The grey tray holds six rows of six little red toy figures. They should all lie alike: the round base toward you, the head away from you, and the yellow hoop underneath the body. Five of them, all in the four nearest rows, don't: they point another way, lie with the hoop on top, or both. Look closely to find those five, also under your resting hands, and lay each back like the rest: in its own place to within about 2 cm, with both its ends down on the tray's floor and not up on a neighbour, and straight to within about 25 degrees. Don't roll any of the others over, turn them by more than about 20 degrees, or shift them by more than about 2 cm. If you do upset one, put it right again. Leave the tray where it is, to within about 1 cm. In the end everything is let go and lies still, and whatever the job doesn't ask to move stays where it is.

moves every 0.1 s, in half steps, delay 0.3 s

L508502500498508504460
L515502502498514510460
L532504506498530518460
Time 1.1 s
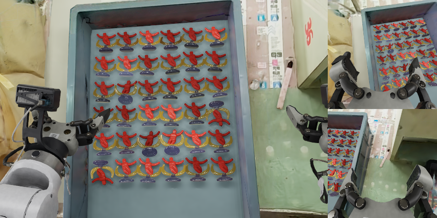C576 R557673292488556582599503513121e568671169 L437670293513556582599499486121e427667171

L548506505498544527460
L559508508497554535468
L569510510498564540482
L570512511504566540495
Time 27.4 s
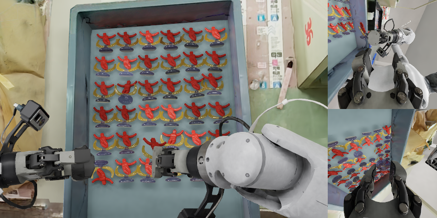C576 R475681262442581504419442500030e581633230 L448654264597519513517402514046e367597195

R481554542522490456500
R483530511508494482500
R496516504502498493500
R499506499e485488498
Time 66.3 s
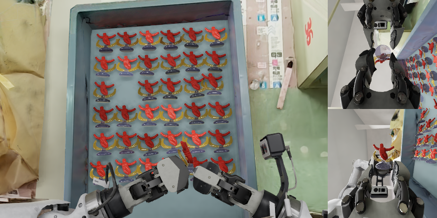C576 R496663258413501549501600501042e617622209 L493662259590500543499600500031e385601226

R499500501500500500492
R500500503500500500492
R500498500500500500492
R500498500500500500495
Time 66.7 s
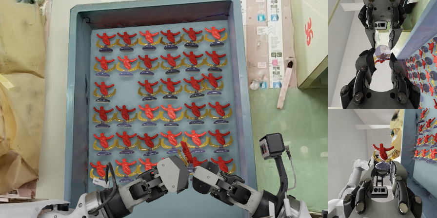C576 R496663258413501549502600501031e617623209 L493662259590500543500600500031e385601226

R500498500500500500495
R500498500500500500506 L499500499500500500516
L499500499500500500516
R506500497 L489500494500500500511
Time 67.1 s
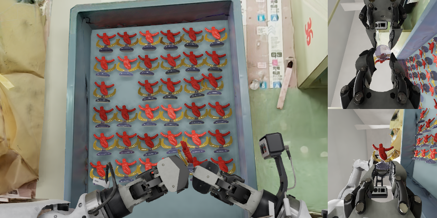C576 R496663258413501549502600501031e617623210 L493662259590500543500600500031e384601226

R512502495501502499500 L479500489e469512463
R504506504503504486500 L456496494490496498500e453504440
R492512515501504475500 L438492500480492496500
R464512541506506459500 L417484519465484494500
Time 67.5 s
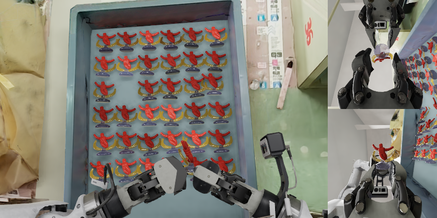C576 R497662258413501549502600502031e617622210 L491662258591501542499600500046e382601222

R441514563509508448500 L404480534454476494500
R415514573511504444500 L399472553447466487500e444478372
R405522580511502438500e391508609 L398466564441460483500e456496364
R402532582511500438500e367510604 L395460569443456476514
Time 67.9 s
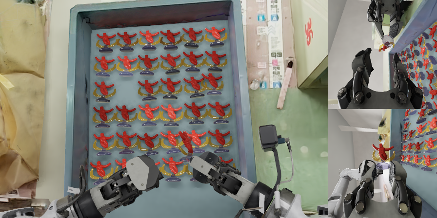C576 R493668267421526555533594502030e611621217 L475661261586511550503597474046e372598206

R399536579509500442500 L398454570450452473514
R402550577508500441500 L398460570453450470509
R404556575507498442500 L398460570459448467500
R411566571504498445500 L395462569465446465500
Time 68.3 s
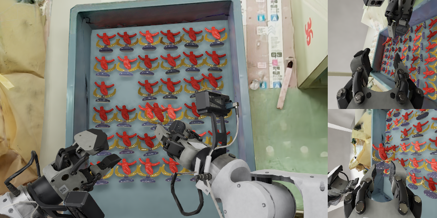C576 R477677284442556559572569505030e588620235 L453657273570526566530573439059e365596184

R417572569504498445500 L394464568469444461500
R431566555503498453500 L395468567473444456500
R443554544504498463500 L395468567479444454500
R466538526502498476500 L407472559486450458500e498490510
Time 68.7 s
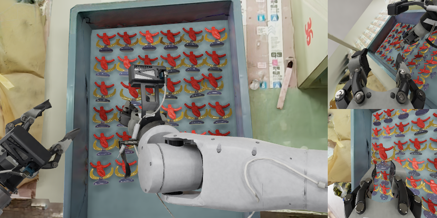C576 R461692300469574560594534506030e555618244 L432651287549532581571540442060e365598174

R480524511502500487500 L420474549492456464500e498488515
R491514505 L449486533494472476500
R497508500 L468492521498484483500
L484494512500492492500
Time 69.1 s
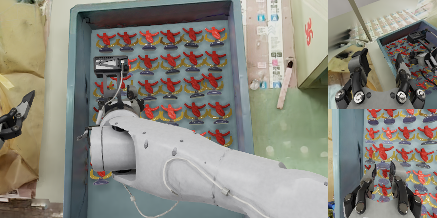C576 R453699306482578561598517507030e532617240 L414646298528531591594511467060e365598173

L496498504
hold
hold
hold
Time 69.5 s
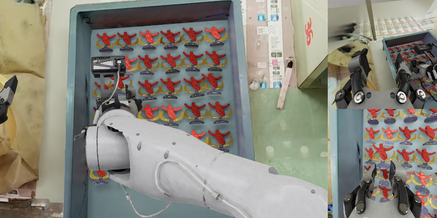C576 R453700306483578561599516507030e529618239 L408644301521530593598500478060e365597175

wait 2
R501508501501498501500
R504516502
R511534500500496500500
R511546500
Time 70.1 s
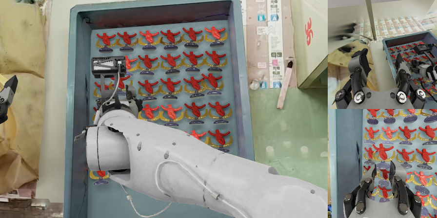C576 R452701306482577561598516508030e529619239 L408644301521530593598500478060e365597175

R513550502
R504546499
R500530497
R500518497
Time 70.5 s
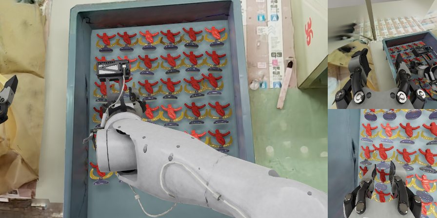C576 R454709307481577561598516510030e529622237 L408644301521530593598500478060e365597175

R500506500500500500514
R499502499499500499512
R499500499500500500507
Re504508499
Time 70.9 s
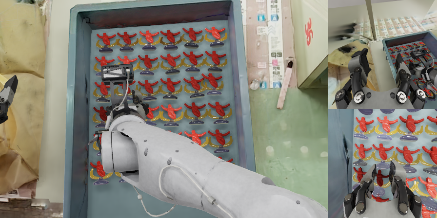C576 R454713306481577561598516510034e527625235 L408644301521530593598500478060e365597175

hold
R503504497
hold
hold
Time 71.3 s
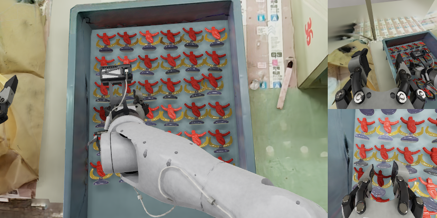C576 R454713306481577561598516510041e527626235 L408644301521530593598500478060e365597175

hold
hold
hold
hold
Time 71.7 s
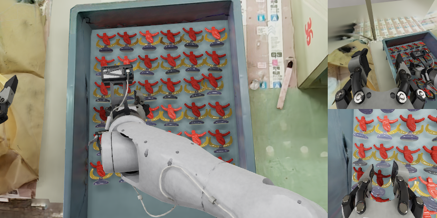C576 R454713306481577561598516510041e527626235 L408644301521530593598500478060e365597175

R502494496
R503488492
R512472486
R522460480
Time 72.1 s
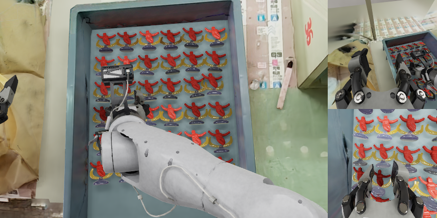C576 R454713305482577561598516510041e529626236 L408644301521530593598500478060e365597175

R549446479503498500500
R573438482507498499500
R601434491509500498500
R613434493509502498500
